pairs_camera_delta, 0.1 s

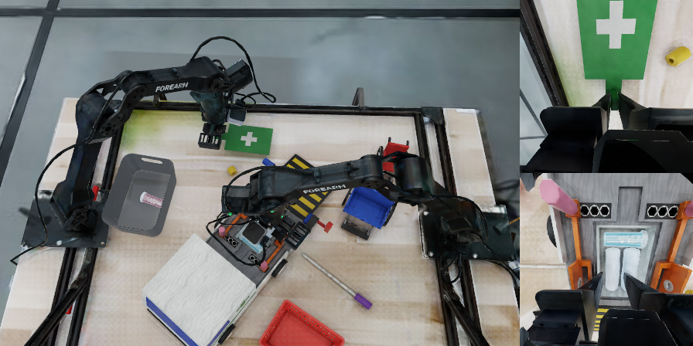R 26 128 999, 0 43 91, -78 -57 27, 32. L -115 -113 1121, 0 43 90, -14 89 -42, 9. Camera 1013, -1 -42 -91

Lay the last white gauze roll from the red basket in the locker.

R: position x=+1 y=-14 z=-29 rotation rx=-0.1 ry=+0.3 rz=-0.2 grip=+1 | L: grip=-9
